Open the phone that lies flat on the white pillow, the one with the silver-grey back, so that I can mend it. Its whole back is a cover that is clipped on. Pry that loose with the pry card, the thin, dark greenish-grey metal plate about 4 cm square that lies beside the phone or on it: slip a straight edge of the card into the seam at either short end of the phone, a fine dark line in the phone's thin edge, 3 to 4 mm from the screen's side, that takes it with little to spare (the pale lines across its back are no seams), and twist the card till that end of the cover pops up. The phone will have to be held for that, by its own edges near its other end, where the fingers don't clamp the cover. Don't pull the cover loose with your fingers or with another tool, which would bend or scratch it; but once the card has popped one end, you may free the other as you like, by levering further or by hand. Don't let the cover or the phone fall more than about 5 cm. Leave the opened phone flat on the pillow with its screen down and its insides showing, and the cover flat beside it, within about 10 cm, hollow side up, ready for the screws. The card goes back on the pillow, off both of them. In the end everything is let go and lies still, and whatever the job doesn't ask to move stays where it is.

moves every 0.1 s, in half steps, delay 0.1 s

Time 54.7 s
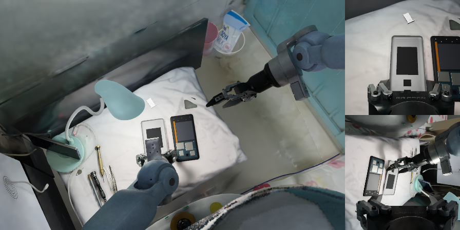C573 R529759334425560474445420475098e622637323 L489810316496591542599498514077e444701220

L497504496499500502512
L497504496499500502510
hold
hold
hold
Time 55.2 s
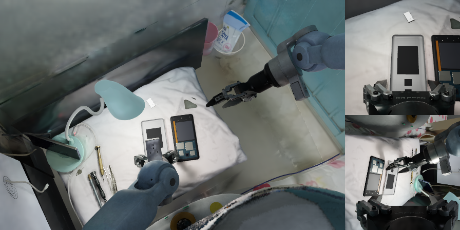C573 R529759334425560474445420475098e622637323 L489811316495591541599499514088e444701220

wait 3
L502482496
L503466495
L506444485
L506432476
L510428472
L512426473
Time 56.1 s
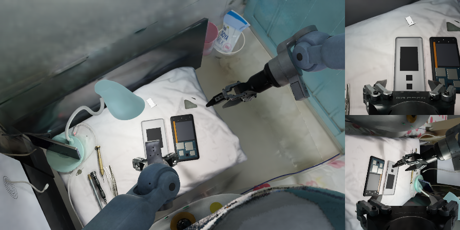C573 R529759334425560474445420475098e622637323 L488800311494591541599500515088e440700216

L510452485e476488490
L507482499e485492503
L500496504
L497496505
L498498504
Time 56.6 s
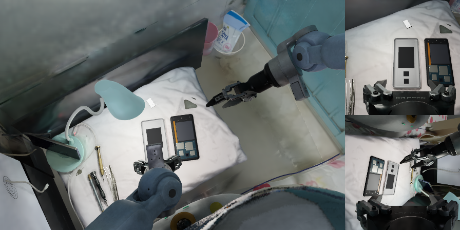C573 R529759334425560474445420475098e622637323 L490793308495591541599499514088e436698213

L496498503
L496498503
hold
hold
hold
hold
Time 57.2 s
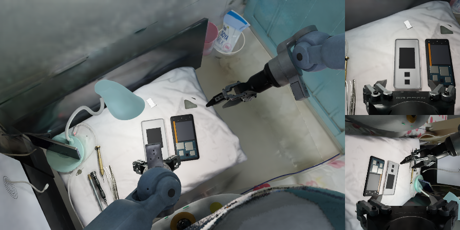C573 R529759334425560474445420475099e622637323 L490793308495591541599499514088e436698213

hold
hold
hold
hold
hold
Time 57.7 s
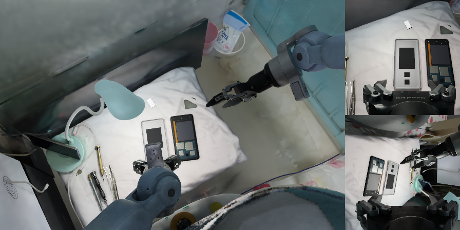C573 R529759334425560474445420475099e622637323 L490793308495591541599499514088e436698213

hold
hold
hold
hold
hold
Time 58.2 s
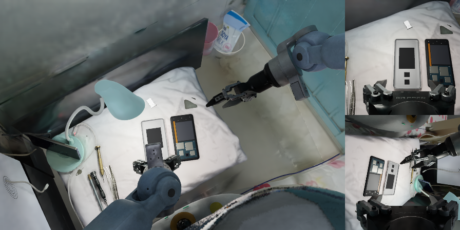C573 R529759334425560474445420475099e622637323 L490793308495591541599499514088e436698213

done
